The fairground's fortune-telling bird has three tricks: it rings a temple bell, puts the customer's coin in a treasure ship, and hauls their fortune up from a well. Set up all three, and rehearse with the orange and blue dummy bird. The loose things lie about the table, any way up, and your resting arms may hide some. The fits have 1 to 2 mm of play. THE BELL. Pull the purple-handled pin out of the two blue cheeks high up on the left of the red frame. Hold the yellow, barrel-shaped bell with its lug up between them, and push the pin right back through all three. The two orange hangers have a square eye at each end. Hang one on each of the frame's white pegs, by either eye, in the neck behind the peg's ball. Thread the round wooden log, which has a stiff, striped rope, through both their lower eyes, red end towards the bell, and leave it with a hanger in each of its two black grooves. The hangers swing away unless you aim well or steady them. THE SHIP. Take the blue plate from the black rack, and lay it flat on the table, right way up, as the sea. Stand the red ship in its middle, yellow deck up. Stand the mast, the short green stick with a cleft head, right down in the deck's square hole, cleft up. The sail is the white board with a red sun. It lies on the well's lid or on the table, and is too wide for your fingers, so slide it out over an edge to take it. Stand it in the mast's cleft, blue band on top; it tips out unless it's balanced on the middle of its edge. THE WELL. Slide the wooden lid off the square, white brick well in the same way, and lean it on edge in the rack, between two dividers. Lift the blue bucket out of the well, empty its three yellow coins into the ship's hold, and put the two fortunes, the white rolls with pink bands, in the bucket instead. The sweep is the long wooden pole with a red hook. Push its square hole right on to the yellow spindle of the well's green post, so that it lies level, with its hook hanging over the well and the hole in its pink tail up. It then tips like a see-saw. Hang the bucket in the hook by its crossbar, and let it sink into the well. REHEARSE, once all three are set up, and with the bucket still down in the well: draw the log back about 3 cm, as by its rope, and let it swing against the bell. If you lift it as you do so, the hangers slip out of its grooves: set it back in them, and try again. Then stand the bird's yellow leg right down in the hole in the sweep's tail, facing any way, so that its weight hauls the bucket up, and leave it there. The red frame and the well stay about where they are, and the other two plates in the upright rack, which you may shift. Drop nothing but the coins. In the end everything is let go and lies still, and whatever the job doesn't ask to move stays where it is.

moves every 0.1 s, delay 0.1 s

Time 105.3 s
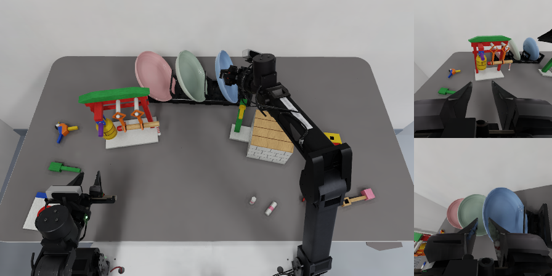C563 R514673397441544567576558529022 L420673310501534594600499500039

R491504509
R492504508
R495504507
R496503506
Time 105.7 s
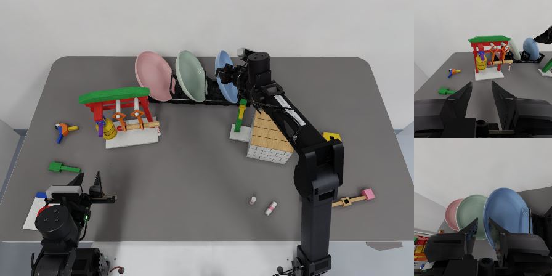C563 R511675400440544567576557530022 L420673310501534594600499500039

R496503505
R496503504
R496503504
R496503505
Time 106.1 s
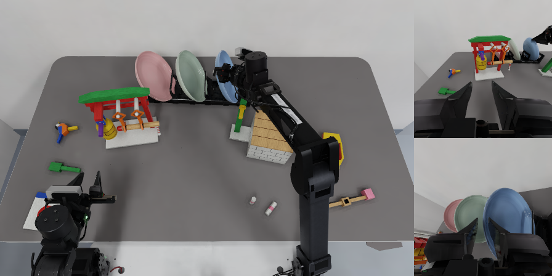C563 R510676402440544567576557531022 L420673310501534594600499500040

R498502503
hold
R500500500498501500478
R500499500499501500478
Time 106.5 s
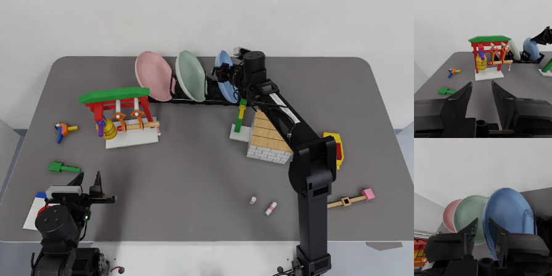C563 R509677403440544567576557530015 L420673310501534594600499500040

R500500500499501500491
R499500500499500500494
R499500500499500500494
R499500499500500500494
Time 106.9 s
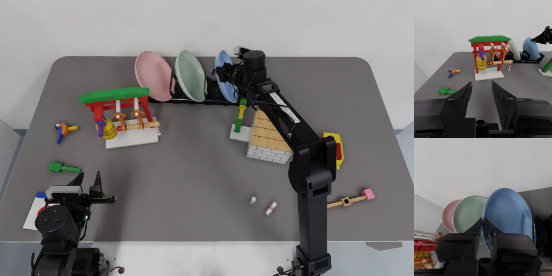C563 R509676403441545567577557529006 L420673310501534594600499500040

hold
hold
hold
hold
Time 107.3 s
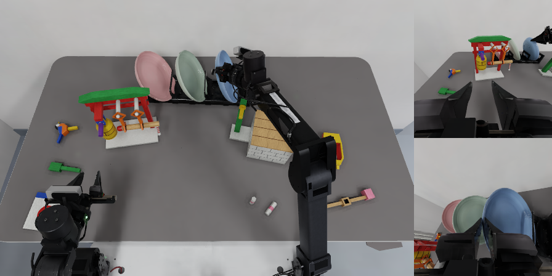C563 R509676403441545567577557529006 L420673310501534594600499500040

R497497500
R496493500
R492486500
R489480500
R485474500
R482470499
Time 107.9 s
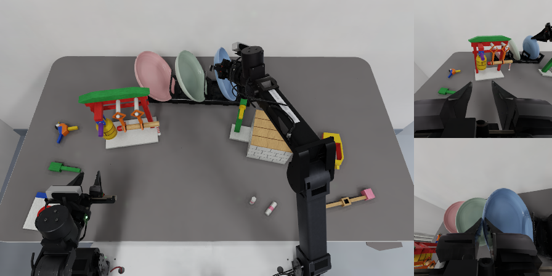C563 R508672404443546568578557527005 L420673310501534594600499500040

R479468496
R477468493500497500495
R475474482499495498495
R476480474498494495495
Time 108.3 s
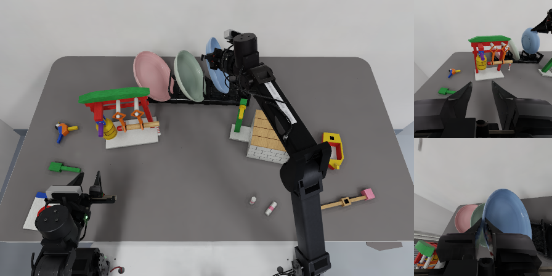C563 R500660402440545567577557530005 L420673310501534594600499500040

R478486462499492491495
R479486453501490489495
R482491446502488487495
R484497445502488486495
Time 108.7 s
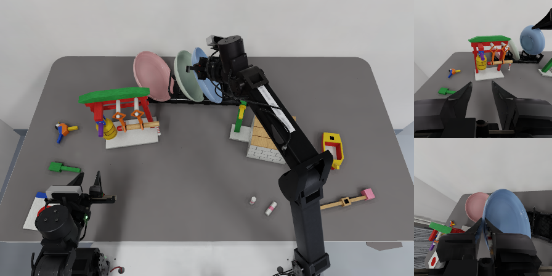C563 R490657385438554557578550538005 L420673310501534594600499500040

R490504444502487485495
R493509444503486485496
R498513445504484484496
R500515446505483484496
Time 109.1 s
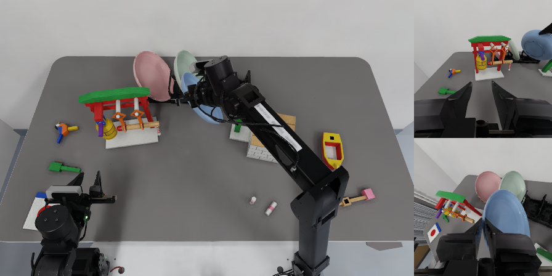C563 R485661361439565544577536553005 L420673310501534594600499500040

R503518447506482485496
R503519447508481487496
R504518448510480488496
R503515449513480490496
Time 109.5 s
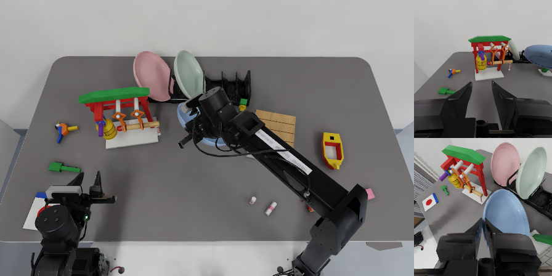C563 R486671337442575532566520572005 L420673310501534594600499500040

R503514449515479492496
R503514450517478493496
R505517452518478494496
R506519454520478495496
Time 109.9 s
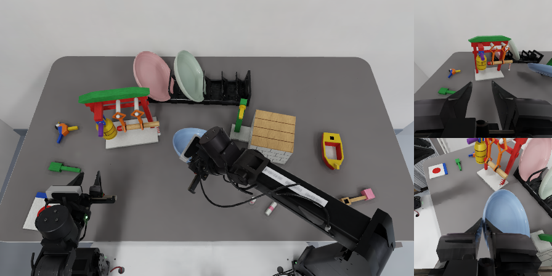C563 R488680314443578526544502590005 L420673310501534594600499500040

R509523459521479495496
R512525462522480495496
R515528468522481494496
R516530471522482494496
